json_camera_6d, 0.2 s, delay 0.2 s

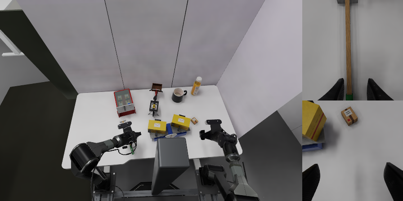R 343 195 942, -5 4 100, 100 -5 5, 82. L -140 236 1016, -13 20 97, 95 -27 18, 28. Camera 1072, 0 -55 -84
{"right": {"position": [0.343, 0.195, 0.942], "rotation": [-0.056, -0.998, 0.038, 0.997, -0.054, 0.049], "gripper": 0.082}, "left": {"position": [-0.140, 0.236, 1.016], "rotation": [-0.299, -0.941, 0.156, 0.945, -0.270, 0.182], "gripper": 0.028}}

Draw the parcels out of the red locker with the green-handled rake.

{"right": {"position": [0.343, 0.195, 0.942], "rotation": [-0.055, -0.998, 0.039, 0.997, -0.053, 0.049], "gripper": 0.082}, "left": {"position": [-0.129, 0.288, 1.006], "rotation": [-0.337, -0.918, 0.208, 0.934, -0.298, 0.199], "gripper": 0.028}}
